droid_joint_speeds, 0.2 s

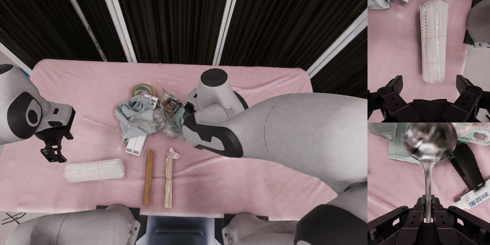R joints 14 0 10 -150 -6 146 -72, 382 -89 98, -4 -9 -100, 83 -56 2, 7. L joints 10 -26 21 -159 16 117 53, 240 412 175, -29 -5 -96, -94 -16 29, 85. Camera 89 4 855, 38 1 -93, 6 -100 1

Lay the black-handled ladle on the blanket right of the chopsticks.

[0.09, -0.25, 0.09, -0.28, 0.22, 0.01, 0.64, 1.00, 0.00, 0.00, 0.00, 0.00, 0.00, 0.00, 0.00, 0.00]
